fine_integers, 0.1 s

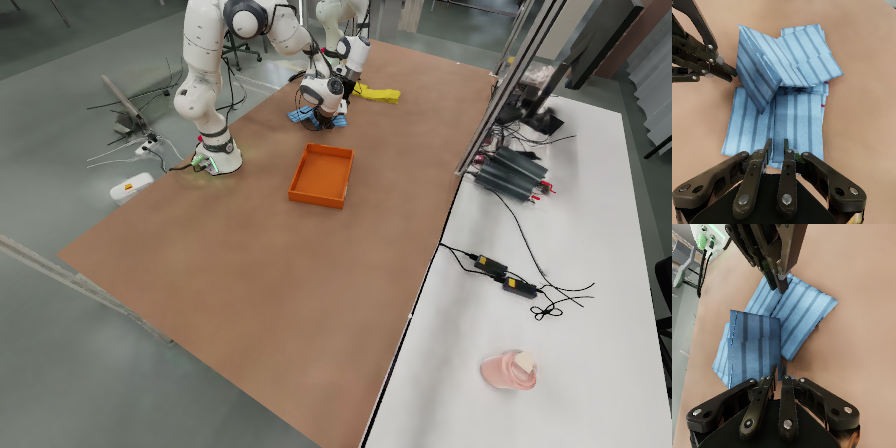R 250 -71 31, -37 36 -85, 91 -4 -42, 12. L 258 94 34, -22 -26 -94, -78 63 1, 22. Camera 873 -1142 877, -24 53 -81, 88 48 5
25005,-7137,3053,-19432,-17217,584,1171,25775,9353,3447,12114,-25474,2038,2228

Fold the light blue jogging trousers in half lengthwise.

24856,-6918,2489,-19417,-17235,589,50,25811,8831,2652,12087,-25465,2101,23
